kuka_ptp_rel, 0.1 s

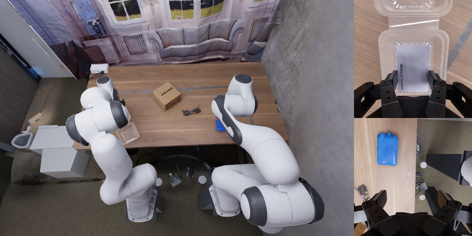R joints 0 -39 0 -154 0 112 44, 323 -250 300, -5 2 -100, -100 -1 5, 85. L joints 23 21 -6 -124 7 145 122, 540 421 89, -1 3 -100, -42 91 3, 50. Camera -166 43 1245, 48 -2 -88, -6 -100 0

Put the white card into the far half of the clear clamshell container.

L: PTP_REL {A1 0.07, A2 0.17, A3 0.01, A4 0.06, A5 0.01, A6 0.04, A7 0.06}
L: GRIP(9.8)
